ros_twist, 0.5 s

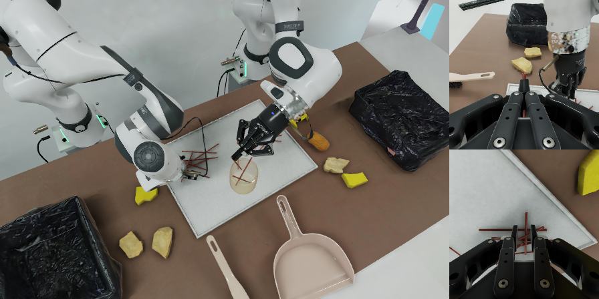R 432 -144 41, -26 24 -94, -68 -73 0, 22. L 554 -16 247, 13 -86 -49, -99 -16 1, 2. Camera 906 -237 961, -46 24 -85, 46 89 0

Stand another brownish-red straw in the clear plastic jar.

right_twist: {linear: {x: 0.002, y: -0.006, z: -0.030}, angular: {x: 0.00, y: 0.00, z: 0.00}}
right_gripper: {position: 0.022}
left_twist: {linear: {x: 0.000, y: 0.026, z: -0.114}, angular: {x: 0.12, y: 0.02, z: 0.01}}
left_gripper: {position: 0.000}
